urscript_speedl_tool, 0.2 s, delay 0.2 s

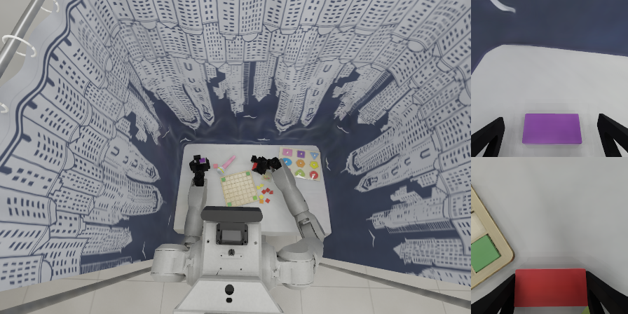R 125 1376 484, -56 80 21, 35 0 94, 59. L -257 1350 522, -13 51 85, 99 0 15, 84. Camera 1393, -1 93 37, 100 1 0

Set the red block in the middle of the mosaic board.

speedl(in_tool([0.042, -0.089, -0.020, 0.15, 0.01, -0.23]), a=5) # right
rq_move(105) # right
speedl(in_tool([0.000, 0.000, 0.000, 0.00, 0.00, 0.00]), a=5) # left
rq_move(13) # left
